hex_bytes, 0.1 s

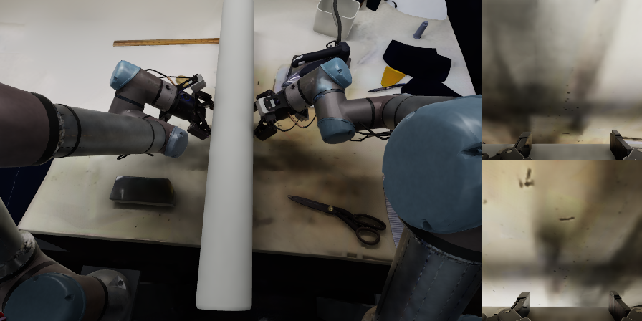R -10 706 456, -72 69 1, -3 -2 -100, 87. L -97 702 460, 72 69 -2, 2 2 100, 87. Camera 773, -4 90 42, 100 5 0

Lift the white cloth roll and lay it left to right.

7F180C80D7B78027B800180F7D77F17B27FC7B6002
